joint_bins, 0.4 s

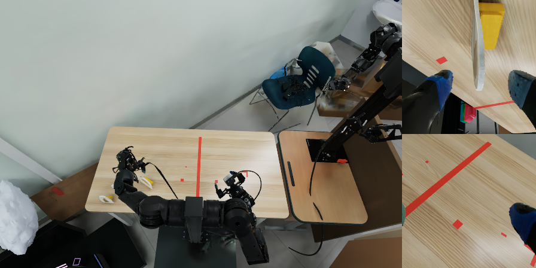R joints -37 28 12 121 14 31 -13, 244 -143 208, 76 48 -44, 60 -78 17, 95. L joints -45 -45 37 35 -70 39 89, 274 328 109, -17 -25 -95, 86 -50 -2, 52. Camera -179 -13 1290, 54 0 -84, 3 -100 2

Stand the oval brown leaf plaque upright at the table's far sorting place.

128 128 128 128 128 128 128 255 118 142 132 98 132 117 121 86
